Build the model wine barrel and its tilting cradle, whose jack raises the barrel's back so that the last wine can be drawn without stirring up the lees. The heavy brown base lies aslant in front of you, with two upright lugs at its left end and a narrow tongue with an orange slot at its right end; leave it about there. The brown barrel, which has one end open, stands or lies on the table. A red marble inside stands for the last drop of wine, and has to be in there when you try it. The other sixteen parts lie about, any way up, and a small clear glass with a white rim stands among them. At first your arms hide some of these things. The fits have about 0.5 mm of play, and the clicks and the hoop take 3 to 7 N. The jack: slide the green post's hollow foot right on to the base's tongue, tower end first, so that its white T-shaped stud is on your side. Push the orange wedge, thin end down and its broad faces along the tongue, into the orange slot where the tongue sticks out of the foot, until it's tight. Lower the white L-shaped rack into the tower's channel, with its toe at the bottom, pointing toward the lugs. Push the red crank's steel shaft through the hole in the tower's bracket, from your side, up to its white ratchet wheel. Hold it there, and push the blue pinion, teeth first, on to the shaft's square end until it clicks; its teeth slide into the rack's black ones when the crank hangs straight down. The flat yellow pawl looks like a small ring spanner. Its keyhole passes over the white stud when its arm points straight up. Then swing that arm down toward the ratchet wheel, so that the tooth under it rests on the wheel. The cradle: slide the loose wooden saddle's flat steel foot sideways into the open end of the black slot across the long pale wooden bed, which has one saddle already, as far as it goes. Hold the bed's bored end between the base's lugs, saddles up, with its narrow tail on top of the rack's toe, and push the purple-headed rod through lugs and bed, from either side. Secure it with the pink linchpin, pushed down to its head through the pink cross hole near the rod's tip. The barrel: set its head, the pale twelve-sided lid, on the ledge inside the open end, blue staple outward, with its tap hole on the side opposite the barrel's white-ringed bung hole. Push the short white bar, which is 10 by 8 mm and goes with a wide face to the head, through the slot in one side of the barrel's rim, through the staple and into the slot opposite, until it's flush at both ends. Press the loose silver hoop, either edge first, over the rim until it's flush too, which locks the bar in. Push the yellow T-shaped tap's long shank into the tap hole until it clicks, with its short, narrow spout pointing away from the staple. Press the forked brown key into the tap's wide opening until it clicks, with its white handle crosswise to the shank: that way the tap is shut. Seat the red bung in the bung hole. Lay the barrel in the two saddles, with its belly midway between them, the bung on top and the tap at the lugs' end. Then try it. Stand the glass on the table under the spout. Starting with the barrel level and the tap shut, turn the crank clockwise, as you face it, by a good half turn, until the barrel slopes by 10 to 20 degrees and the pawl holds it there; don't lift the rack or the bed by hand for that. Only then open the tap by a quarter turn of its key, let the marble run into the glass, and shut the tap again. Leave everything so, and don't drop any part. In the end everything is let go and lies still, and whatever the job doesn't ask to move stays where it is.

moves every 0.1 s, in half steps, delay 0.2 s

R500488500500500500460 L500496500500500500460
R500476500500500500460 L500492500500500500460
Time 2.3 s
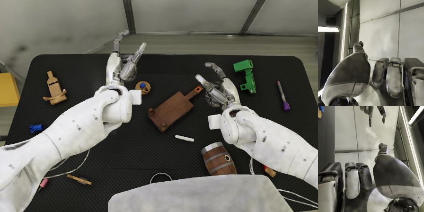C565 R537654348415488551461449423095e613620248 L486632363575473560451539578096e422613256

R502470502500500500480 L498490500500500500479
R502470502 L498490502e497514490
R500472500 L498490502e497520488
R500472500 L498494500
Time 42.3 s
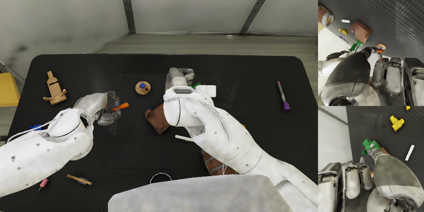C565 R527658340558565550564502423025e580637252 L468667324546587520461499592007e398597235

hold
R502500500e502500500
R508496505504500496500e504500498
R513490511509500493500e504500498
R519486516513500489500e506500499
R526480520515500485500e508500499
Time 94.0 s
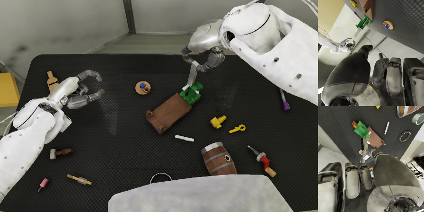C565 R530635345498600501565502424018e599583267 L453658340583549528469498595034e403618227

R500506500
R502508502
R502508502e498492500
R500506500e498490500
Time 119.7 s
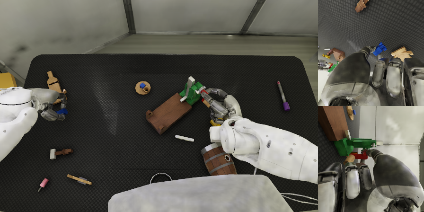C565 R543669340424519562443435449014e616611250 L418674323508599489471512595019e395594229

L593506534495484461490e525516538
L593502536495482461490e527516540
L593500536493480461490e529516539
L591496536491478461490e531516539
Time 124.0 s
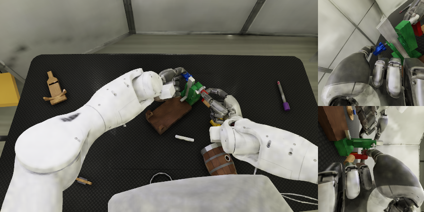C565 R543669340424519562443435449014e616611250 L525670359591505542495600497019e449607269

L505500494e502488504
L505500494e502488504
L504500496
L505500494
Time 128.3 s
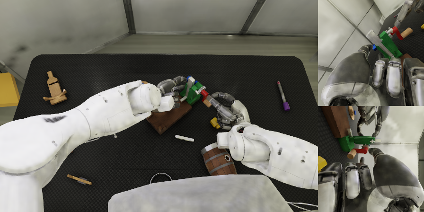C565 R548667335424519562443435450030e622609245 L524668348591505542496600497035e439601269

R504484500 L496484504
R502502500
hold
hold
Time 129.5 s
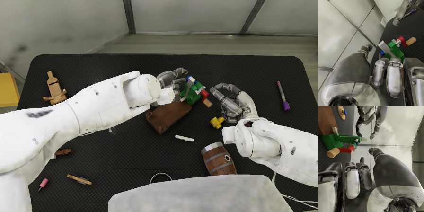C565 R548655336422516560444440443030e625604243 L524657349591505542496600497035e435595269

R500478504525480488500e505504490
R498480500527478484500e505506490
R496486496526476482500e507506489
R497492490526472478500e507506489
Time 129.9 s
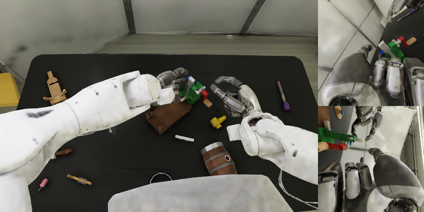C565 R547650337415513551449456427030e626604242 L524657349591505542496600497035e435595269

R499500484526470474500e507504487
R504510480523470472500e507504487
R506522474521468470500e507504487
R511534471519468466500e507504487
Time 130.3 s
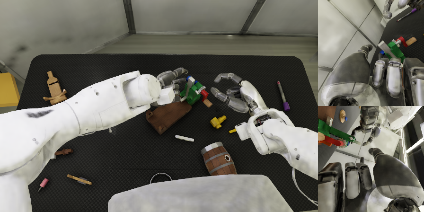C565 R546648335409519538459477412030e627605239 L524657349591505542496600497035e435595269

R517544469515470463500e507504487
R525552468511470463500e507504485
R531558465507470461500e507504485
R539564465505474460500e507502487
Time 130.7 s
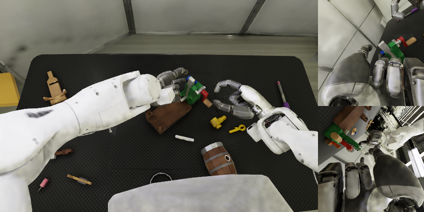C565 R549656328410541517481500402030e628606236 L524657349591505542496600497035e435595269

R545566468503476460500e507502489
R551566468499478462500e505502488
R555562471497482464500e505502488
R555556473497484466500e505500490
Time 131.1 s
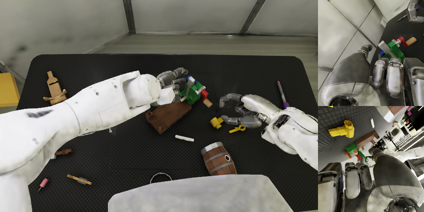C565 R556668321422563504500506400030e630607234 L524657349591505542496600497035e435595269

R552550476497486470500e505500492
R548542480496488474500e503502492
R542534484496492480500e503502494
R531526487497494486500e502500496
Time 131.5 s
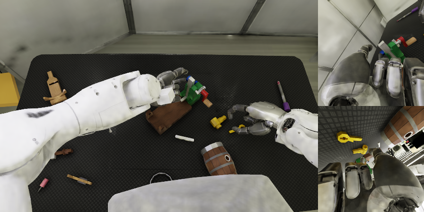C565 R568680316441580494513503401030e631607232 L524657349591505542496600497035e435595269

R519514492499496492500e502500498
R508506497e500500498
hold
hold
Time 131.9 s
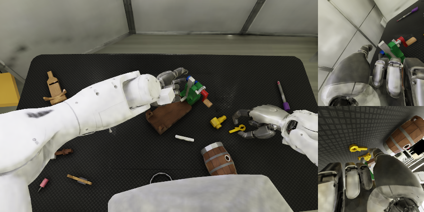C565 R574686313450586490518499402030e631607231 L524657349591505542496600497035e435595269

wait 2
R494510497500500498495
R486520497500500498495
R484524497
R486524497
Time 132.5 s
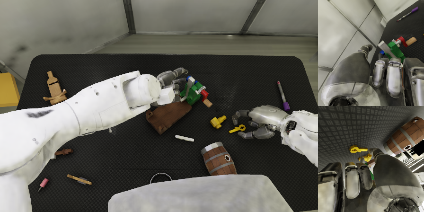C565 R573687313451586490518499402029e631608231 L524657349591505542496600497036e435595269

R486520497
R488516499
R492512499500500500494
R494508499500500500494
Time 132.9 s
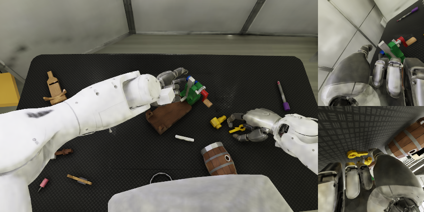C565 R570691312451586490518499402028e629610232 L524657349591505542496600497036e435595269

R496506500500500498490
R496504500500500498493
R496504500500502500493
R498504502
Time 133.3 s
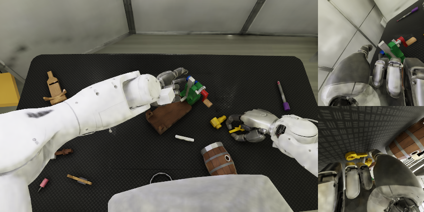C565 R569693312451587489519499402017e629611233 L524657349591505542496600497036e435595269

R498502500500500498492
R504500498500500498495
R502496498
hold
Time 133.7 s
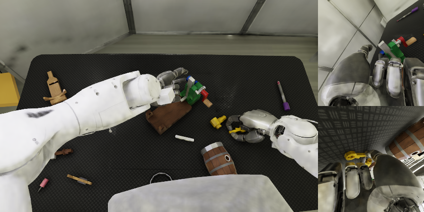C565 R569693312451587490518498402007e629611233 L524657349591505542496600497036e435595269

R500490500
R500480500
R502440502
R502402502
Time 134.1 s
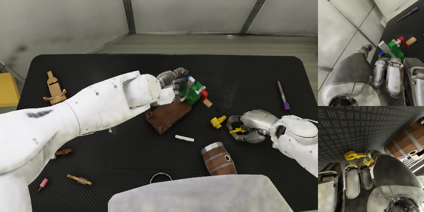C565 R569691311451587489519498402007e630609232 L524657349591505542496600497036e435595269

R504388502
R504390500
R504438502
R504484502
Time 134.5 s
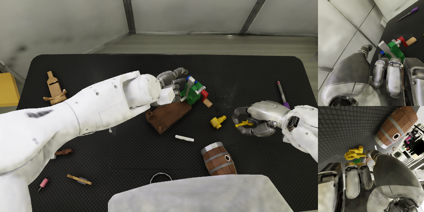C565 R568671311451587489519498402007e634603228 L524657349591505542496600497036e435595269

hold
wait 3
L484480497e482486494
L453438484e443456481
L430404472e417438465
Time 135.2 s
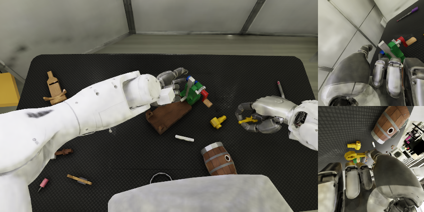C565 R569666311451587490519499402007e635601226 L524657349591505542496600497036e435595269

L442420475e433452464
L473464490e471480483
L494492497
hold
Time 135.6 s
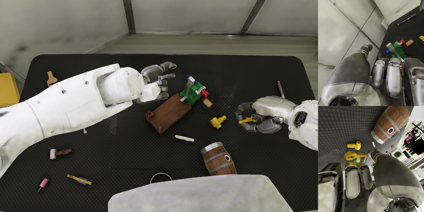C565 R569666311451587490518499402007e635601226 L513643344591505542496600497036e422586263

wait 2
L500506498504502500500e498504500
L499524490510502503500e492520495
L496542478520502506500e485540487
L495552465528502504500e480554480
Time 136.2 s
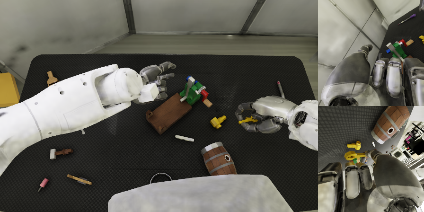C565 R569666311451587490518498402007e635601226 L512643343591505541495600499036e421587262

L496554451534504503500e474564472
L499544440540506500500e473568464
L502532430542506498500e472566457
L503516424541506494500e474560454
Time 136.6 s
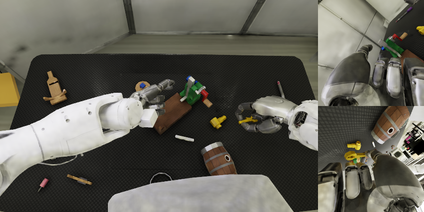C565 R569666311451587490518498402007e635601226 L512652336592500540492598519036e417596258

L501500424539504491500e476550452
L500490430535504491500e480538456
L501488444527504492500e485528467
L501490464516502495500e492516479
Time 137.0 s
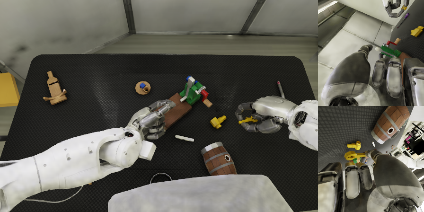C565 R569666311451587490518498402007e635601226 L512655321593485533497587549036e412609249

L499496486e497506492
hold
hold
hold
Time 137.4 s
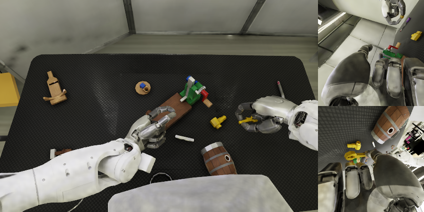C565 R569666311451587490518498402007e635601226 L513654313593477529501580560036e410613244

hold
R492500503498500504496e497504506
R469496511489502511496e488514521
R436490518478500520496e476526542
R408484522469500531496e463538557
R384472520462498541496e450548564
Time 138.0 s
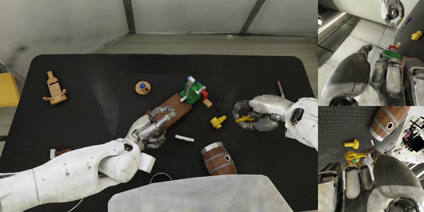C565 R564666313446583485518493402007e633603229 L512654313593477529501580560036e410613244

R368458515458494548496e438556565
R361442508455490556496e428558562
R367432502455488558496e423556553
R384426498459486557496e424552544
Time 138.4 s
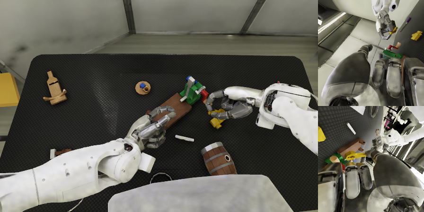C565 R540658317424553463526472408007e622613242 L512654313593477529501580560036e410613244

R408430496465488551496e431544532
R436442496472490542496e446532521
R464466497484494525496e467520511
R486488499495498510496e486508505
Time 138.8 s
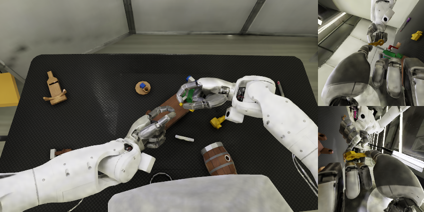C565 R519644317416512447545462419007e608622250 L512654313593477529501580560036e410613244

hold
hold
hold
hold
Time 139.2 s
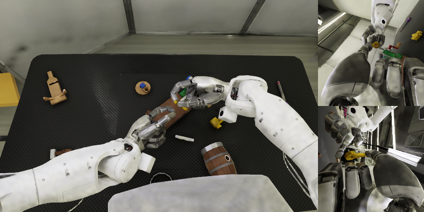C565 R515640317416499445551461423007e604625251 L512654313593477529501580560036e410613244

L508498503
L516496505
L512498505
L510498505
L512498505
L512498505
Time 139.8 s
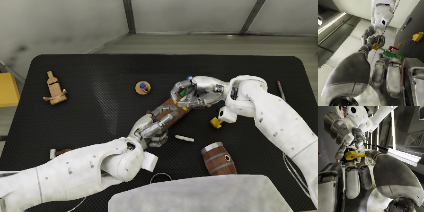C565 R515640317417499445551461423007e604625251 L515653314593477529501580560036e411613245

L510498505498502500500
L510498503
L512498503
L510498503
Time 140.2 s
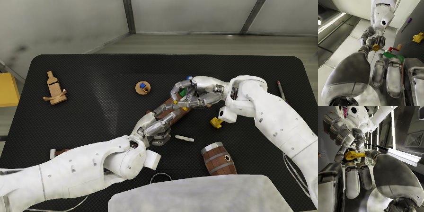C565 R515640317417499445551461423007e604625251 L516653314593477529501580560036e412614246

L508498503
L506498505e504510496
L506500505e504510496
L508502503
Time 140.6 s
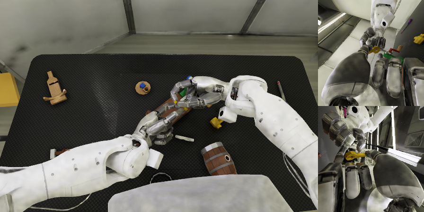C565 R515640317417499445551461423007e604625251 L519652315593477529502580560036e413614247

L508500503
L504498502
L504498502
L506498503
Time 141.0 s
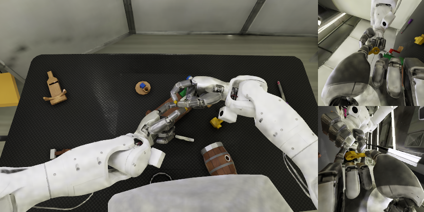C565 R515640317417499445551461423007e604625251 L520652316593477529502580560036e414615247

L506500503
L504500504500500500490
L502498504500500500490
L502498504500500500488
